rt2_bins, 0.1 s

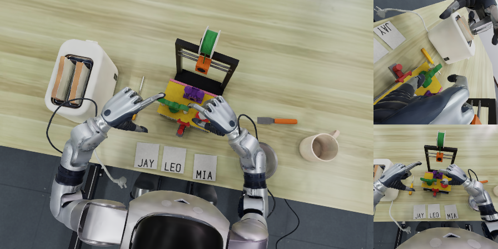R 277 11 187, 2 87 -50, 57 40 72, 36, tips -3 71 136, -1 121 133, -11 81 86, -26 81 86, -39 85 77. L 249 114 229, 15 -75 -65, 75 -34 57, 91, tips -8 43 135, -11 156 125, 12 82 88, 27 82 88, 40 86 80. Camera 132 14 819, 17 1 -98, 19 -98 2

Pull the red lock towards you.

0 126 130 125 115 122 130 160 128 128 128 128 128 128 128 128 128 128 128 128 128 128 128 128 131 124 143 126 124 0 128 128 128 128 128 128 128 128 128 128 128 128 128 128 128
